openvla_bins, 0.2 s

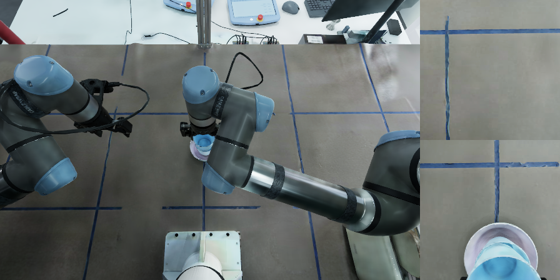R -21 -8 690, 0 34 94, 100 1 0, 76. L -317 -19 659, 0 34 94, 100 1 0, 88. Camera 786, 0 -35 -94

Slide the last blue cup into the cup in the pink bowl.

128 131 137 128 128 128 105 128 128 128 128 128 128 255
